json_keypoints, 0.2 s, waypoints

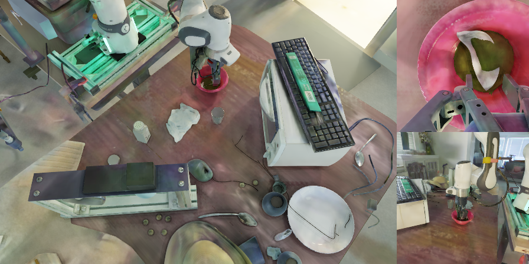R 386 153 29, 1 0 -100, -68 73 -1, 42. Camera 812 -442 965, -30 34 -89, 76 65 -1
{"arm": {"points": [385.0, 153.1, 148.9, 407.1, 130.0, 29.1, 364.9, 175.7, 28.7]}}

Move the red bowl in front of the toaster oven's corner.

{"arm": {"points": [380.5, 155.5, 196.8, 402.7, 130.9, 77.4, 360.8, 177.1, 76.4]}}
